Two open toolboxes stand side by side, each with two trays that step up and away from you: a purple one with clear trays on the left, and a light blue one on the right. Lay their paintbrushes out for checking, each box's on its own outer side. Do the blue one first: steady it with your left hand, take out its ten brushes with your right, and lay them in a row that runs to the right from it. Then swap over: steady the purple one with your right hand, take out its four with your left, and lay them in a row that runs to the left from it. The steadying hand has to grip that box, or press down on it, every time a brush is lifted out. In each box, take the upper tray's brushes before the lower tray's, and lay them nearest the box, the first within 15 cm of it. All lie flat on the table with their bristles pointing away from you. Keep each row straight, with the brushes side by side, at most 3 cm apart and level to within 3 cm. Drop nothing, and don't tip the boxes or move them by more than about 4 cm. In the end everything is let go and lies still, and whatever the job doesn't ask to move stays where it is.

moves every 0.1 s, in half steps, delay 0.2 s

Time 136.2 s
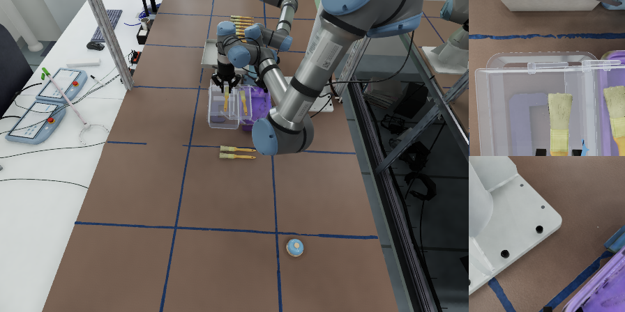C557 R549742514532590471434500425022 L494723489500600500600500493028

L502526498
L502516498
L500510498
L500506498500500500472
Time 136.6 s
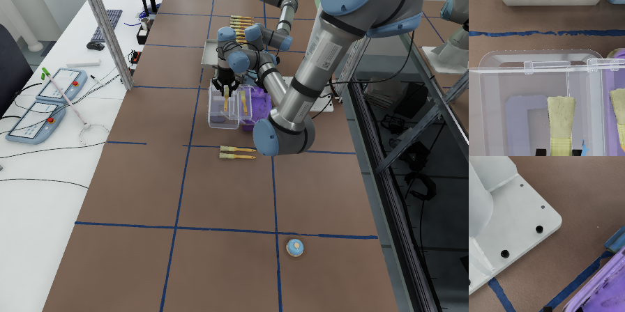C557 R549742514532590471434500425022 L494727489500600500600500493028

L500506500500500500472
L502504500500500500472
hold
L502488500500500500480
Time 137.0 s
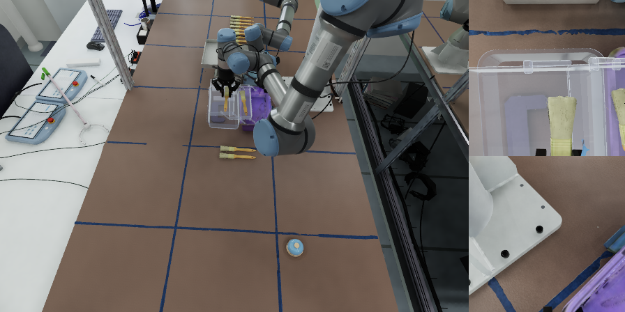C557 R549742514532590471434500425022 L494728489500600500600500493025

L502474500500500500480
L502448494500502500480
L500426490
L495422480
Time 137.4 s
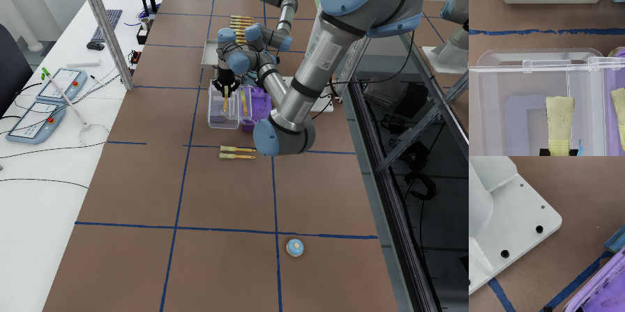C557 R549742514532590471434500425022 L494727489500600500600500493021

L495428472
L495446478
L495466482
L498478488
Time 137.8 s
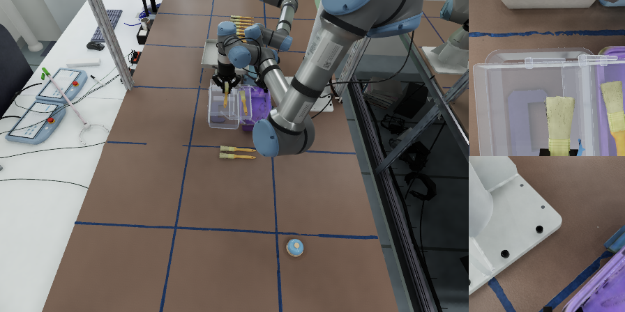C557 R549742514532590471434500425022 L494720487500600500600500492021

L498488494
L498492496
L498494498
L498494498
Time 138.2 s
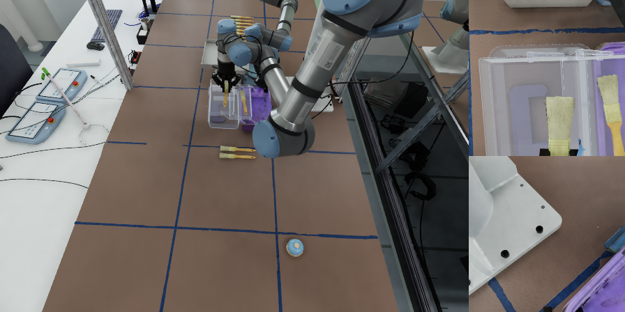C557 R549742514532590471434500425022 L494717486500600500600500492021

L498496500
hold
hold
hold
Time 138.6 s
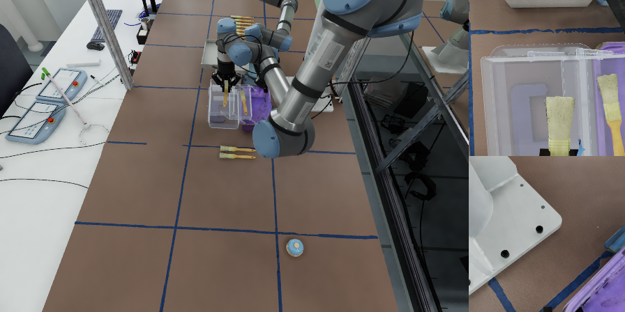C557 R549742514532590471434500425022 L494716485500600500600500492021

hold
L501500482500488500490
L505498464500478500490
L509494418500452500490
L513492377500430500490
L518488341500410500490
L521486319500396500490
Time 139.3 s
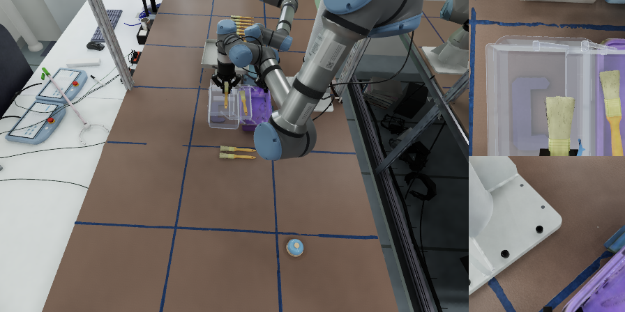C557 R549742514532590471434500425022 L494716479500600500600500505021

L522484305500388500490
L524484299500384500490
L526494295500384500490
L526502295500382500490
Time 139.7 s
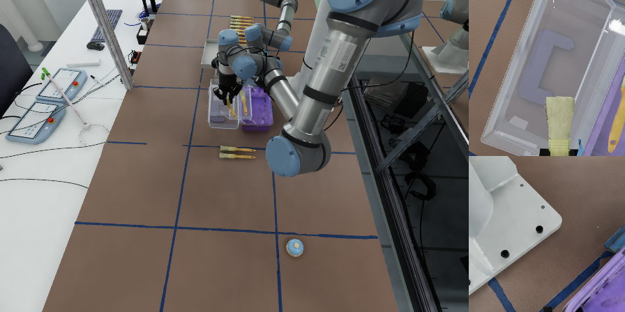C557 R549742514532590471434500425022 L496715460500600500591500541021

L526532295500384500490
L526560297500386500490
L524598309500394500490
L523630319500402500490
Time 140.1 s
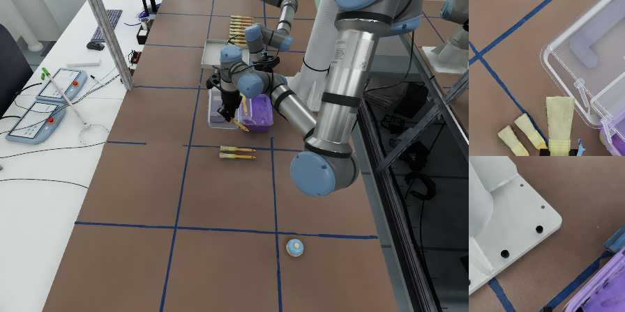C557 R549742514532590471434500425022 L499716433500600500556500583021

L520652341500416500490
L518666361500428500490
L516660399500448498490
L513648431500466498490
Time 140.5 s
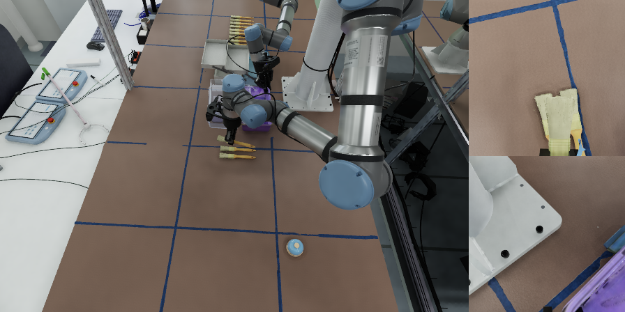C557 R549742514532590471434500425022 L501731412500600500519500598021

L510614458500480498490
L507584478500490500490
L504554490
L504534496
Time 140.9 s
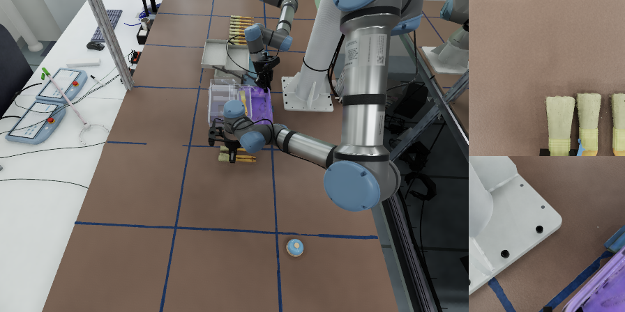C557 R549742514532590471434500425022 L502746405500600500506500600021

L502520498500498500514
L502512498500500500511
L502508500500500500511
L502506500500500500511
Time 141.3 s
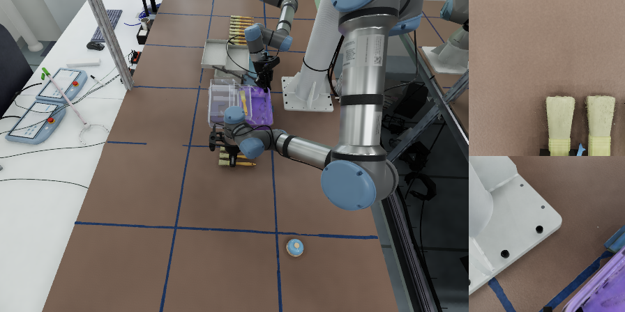C557 R549742514532590471434500425022 L502751404500600500504500600021

L502504500500500500510
hold
hold
hold
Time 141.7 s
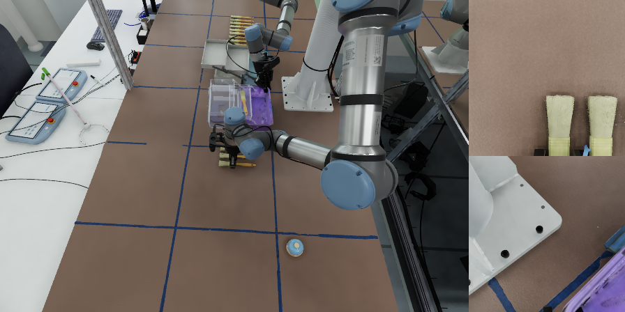C557 R549742514532590471434500425022 L503752404500600500504500600032

hold
L500480500
L500462500
L503414516500512500500
L505374532500524500500
L511346564500546500491
L516330589500564500491
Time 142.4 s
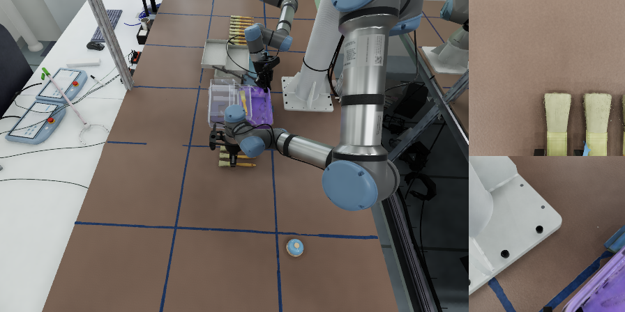C557 R549742514532590471434500425022 L503746405500600500507500600032

L521334619500580500491
L524344643500590500490
L529372669500598500500
L532398687500602500500
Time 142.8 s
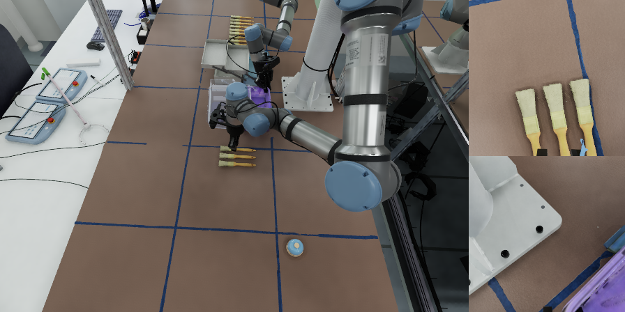C557 R549742514532590471434500425022 L504729414500600500529500596024

L536436701500602500500
L539466709500600500500
L539490715500598500500
L539506719500596500500
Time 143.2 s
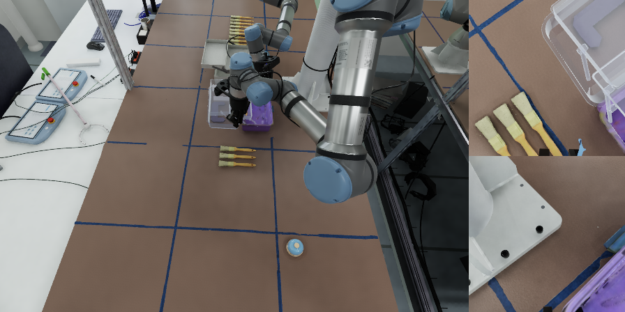C557 R549742514532590471434500425022 L508716436500600500566500576022

L539514717500592500500
L539520713500590500500
L533518677500576500500
L528514645500562500500
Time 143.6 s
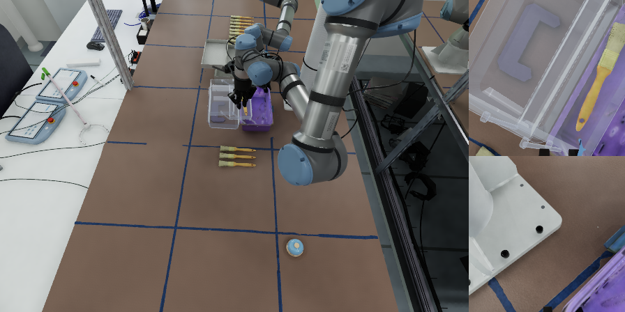C557 R549742514532590471434500425022 L513717465500600500592500539022

L518510595500542500500
L510506558500524500500
L505504530500514500500
L503502514500506500500
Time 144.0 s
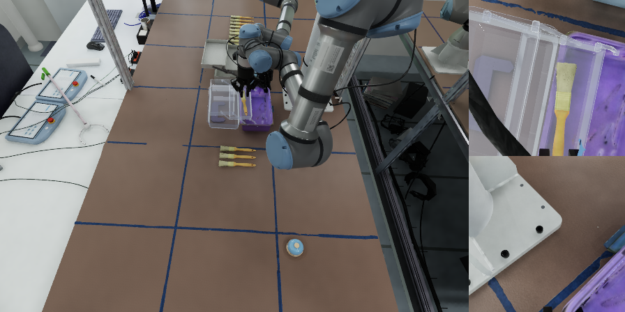C557 R549742514532590471434500425022 L516718481500600500598500518022

L502500506
hold
hold
hold
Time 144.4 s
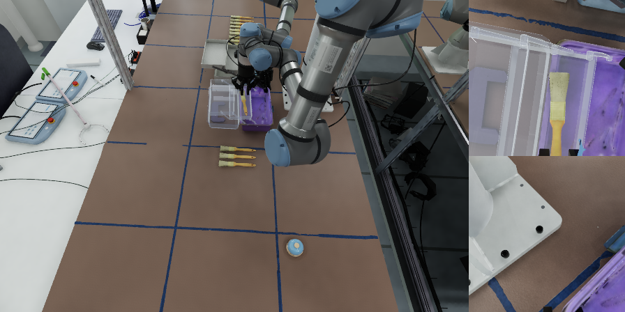C557 R549742514532590471434500425022 L516719483500600500599500513022

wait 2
L500516498
L500530498500502500500
L500556496500504500500
L500578494500506500500
L502586494500506500500
L502586496
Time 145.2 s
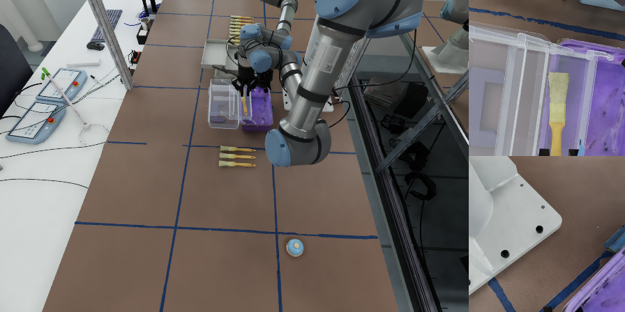C557 R549742514532590471434500425022 L516722483500600500599500513022

L502570496
L500554498
L500538498
L500526498
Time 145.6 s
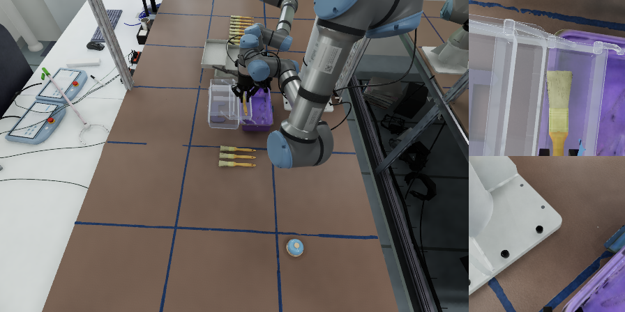C557 R549742514532590471434500425022 L516731483500600500599500511022

L500516498
L500510498
L500506498500500500479
L500504498500500500479
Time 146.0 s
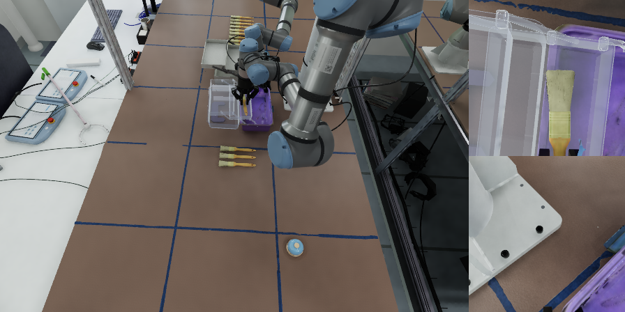C557 R549742514532590471434500425022 L516735483500600500599500510022

L500504500500500500479
hold
L500488500500500500484
L500474500498500500484
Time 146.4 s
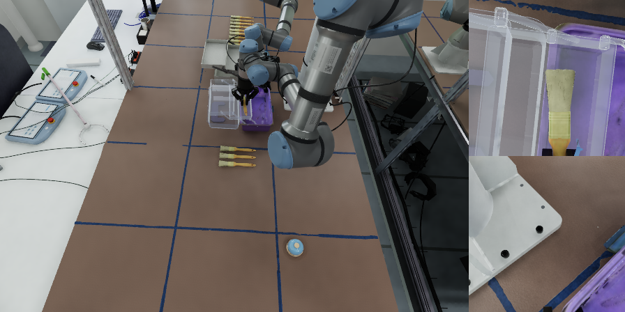C557 R549742514532590471434500425022 L516735483500600500599500510016

L500452498498500500484
L500432500
L498410492
L495394482
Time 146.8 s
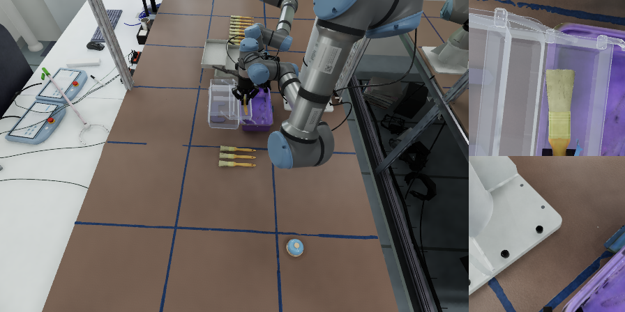C557 R549742514532590471434500425022 L517733483500600499599500510016

L495400478
L497410476
L497436480
L497460486
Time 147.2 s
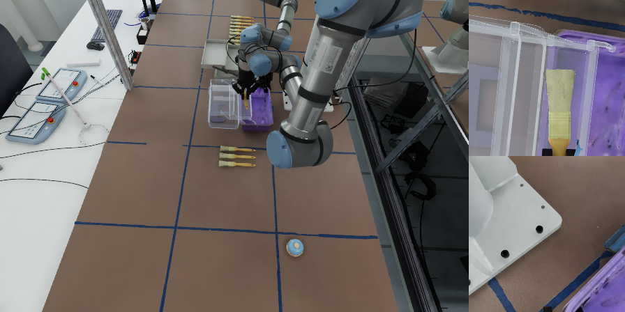C557 R549742514532590471434500425022 L517723481500600499599500510016

L498476492
L498486496
L498490498
L498494498
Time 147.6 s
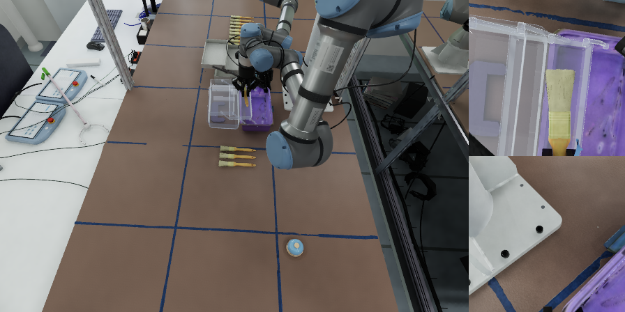C557 R549742514532590471434500425022 L516717479500600499599500510016

L498494498
hold
hold
hold
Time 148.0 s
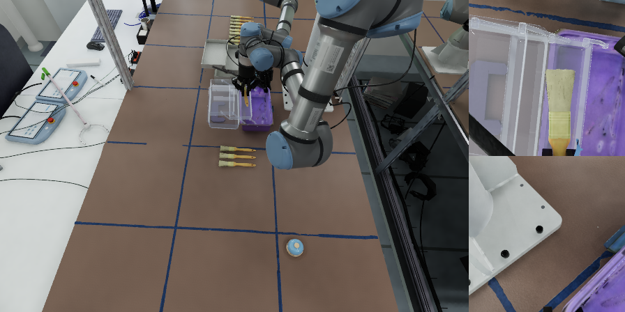C557 R549742514532590471434500425022 L516716479500600499599500510016

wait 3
L499500482500492500490
L497500464500484500490
L493494414500464500490
L489490370500446500490
L487486332502430500490
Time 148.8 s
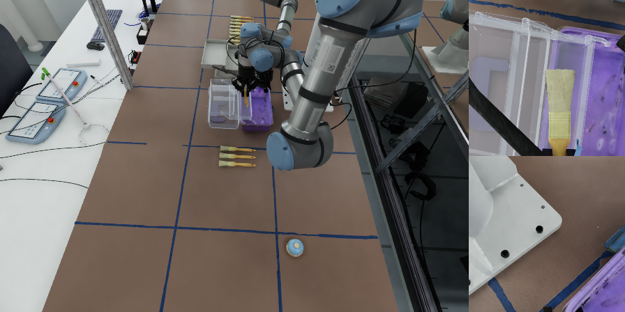C557 R549742514532590471434500425022 L516716477500600499599500513016

L484482306502418500490
L483486290502410500490
L483490283500406500490
L483510283500404500490
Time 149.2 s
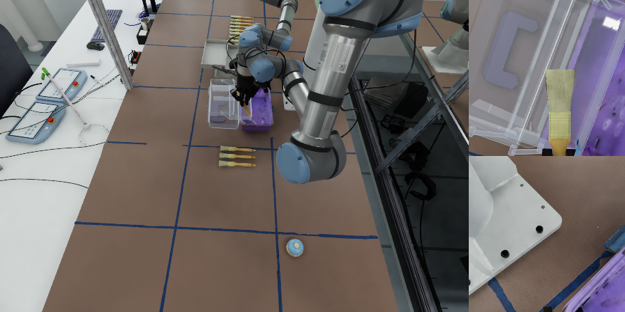C557 R549742514532590471434500425022 L514715455500600500590500543016

L485528282500402500490
L485556290500400500490
L486582296500400500490
L486606306500400500490
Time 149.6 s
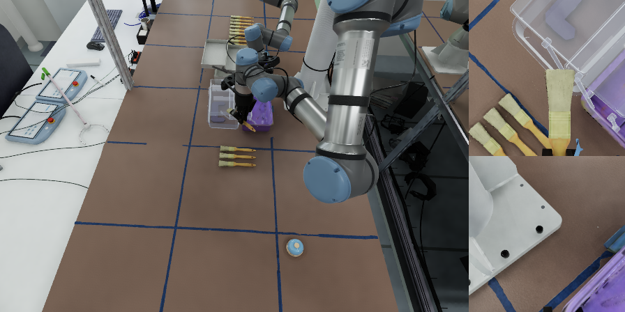C557 R549742514532590471434500425022 L512716429500600500566500575016

L488624314500402500490
L489638334500412500490
L492646350500420500490
L494640390500442500490
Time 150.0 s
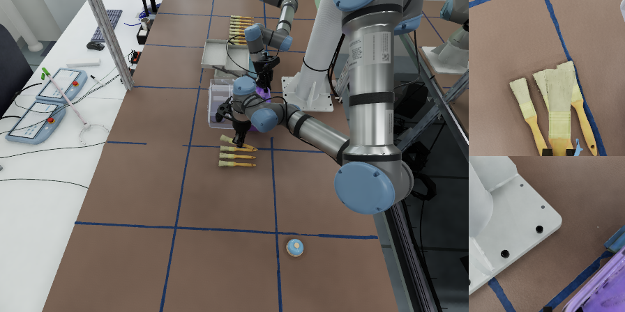C557 R549742514532590471434500425022 L510729407500600500530500595016

L497630424500460500490
L500602456500476500490
L501576478500488500490
L502550490500494500490
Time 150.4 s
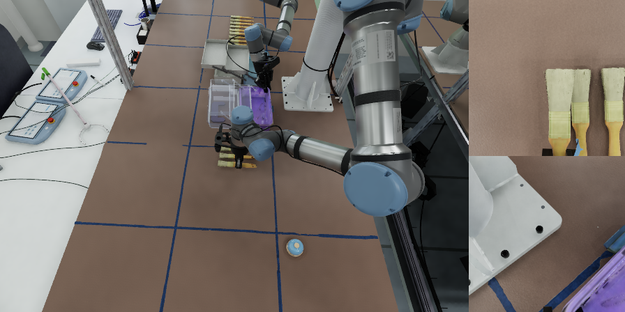C557 R549742514532590471434500425022 L509744395500600500508500600016

L502532496
L502520500500498500514
L502512500500500500510
L500508502500500500510
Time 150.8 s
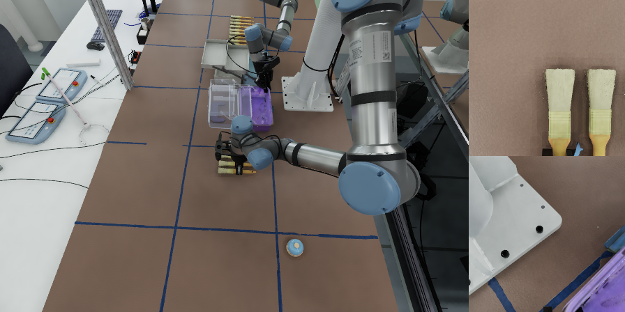C557 R549742514532590471434500425022 L509751393500600500504500600016

L500504502500500500510
L500504502500500500508
hold
hold
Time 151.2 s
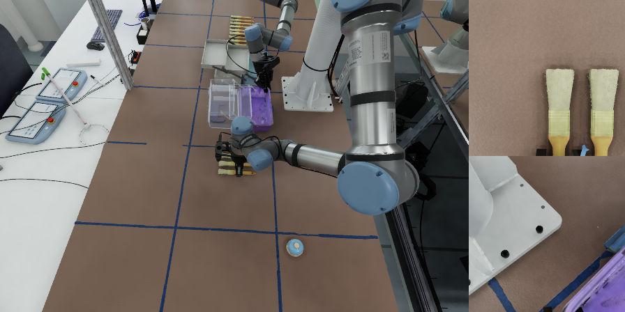C557 R549742514532590471434500425022 L509752393500600500504500600027

hold
hold
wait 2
R500500500500500500517 L500484500
R500500500500500500517 L500472500
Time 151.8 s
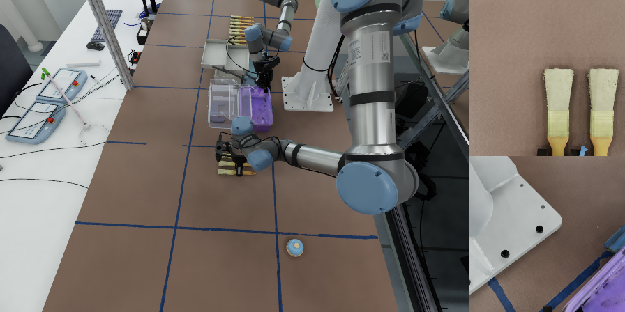C557 R549742514532590471434500425022 L509752393500600500504500600026

R494484504500500500517 L506432500
R488468510500500500517 L508398498
R473426523500500500511 L528368495
R459388536 L546348496
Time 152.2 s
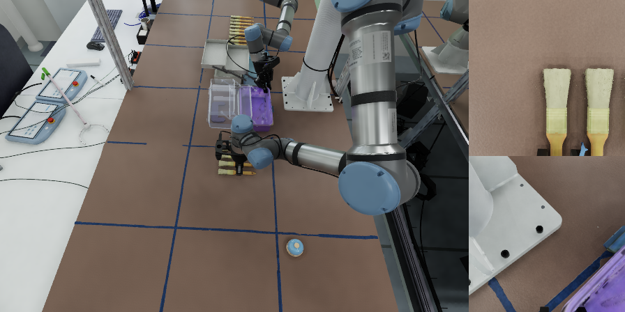C557 R549741514532590471433500425039 L509748393500600500504500600026

R448358546 L562344495
R442340552 L572344495
R450356546 L564372495
R458378540 L554396496
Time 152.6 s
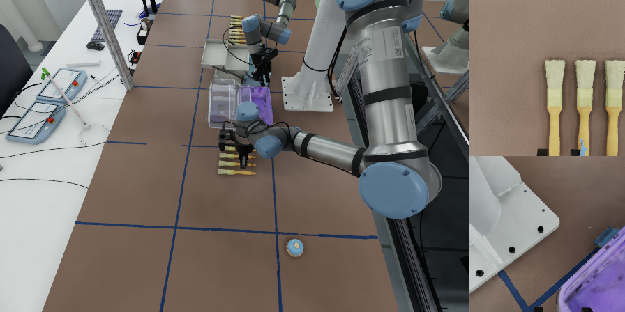C557 R544728518532590471433500425039 L515730393500600500504500600026

R473418527 L536432497
R483448517 L522458497
R492472508 L512476498
R496484502 L506488498
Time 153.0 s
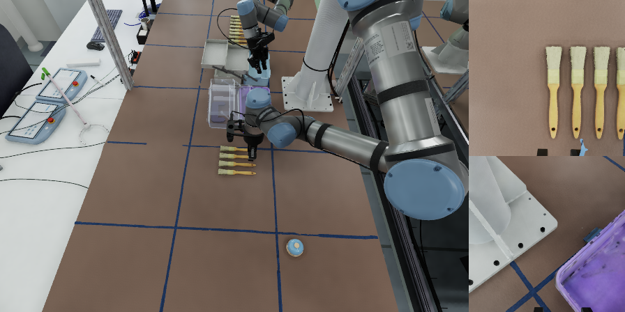C557 R539715523532590471433500425039 L521719392500600500504500600026

R498490500 L502494498
R498494500
R500496498
hold
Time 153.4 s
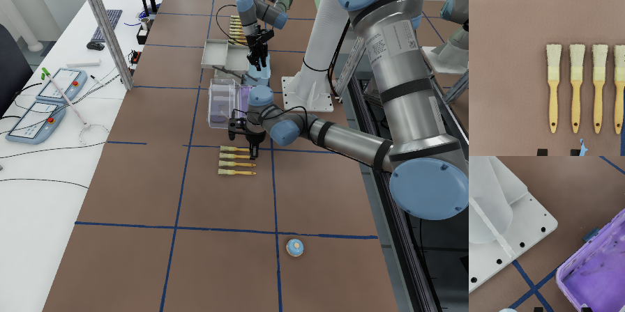C557 R539713524532590471433500425039 L522717392500600500504500600026

hold
hold
hold
hold
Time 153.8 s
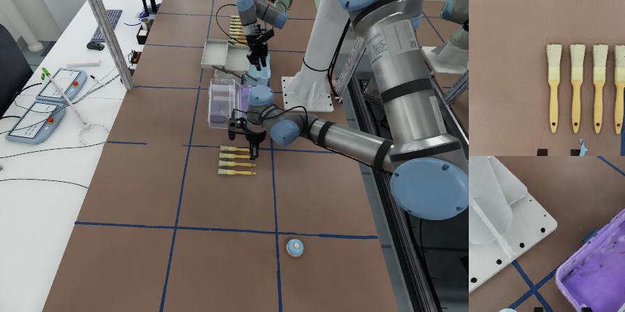C557 R539713523532590471433500425039 L522717392500600500504500600026

hold
hold
hold
hold
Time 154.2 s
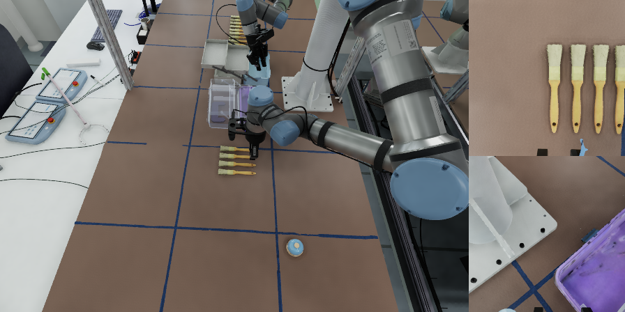C557 R539713523532590471434500425039 L522717392500600500504500600026

hold
hold
hold
hold
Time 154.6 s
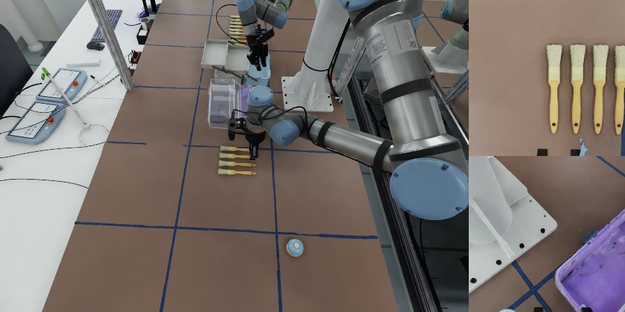C557 R539713523532590471434500425039 L521717392500600500504500600026

hold
hold
hold
hold
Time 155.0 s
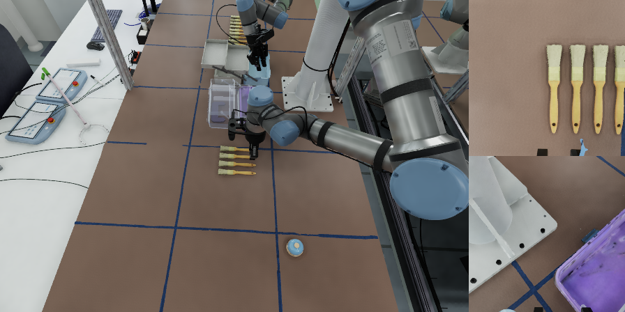C557 R539713523532590471434500425039 L521717392500600500504500600026

done
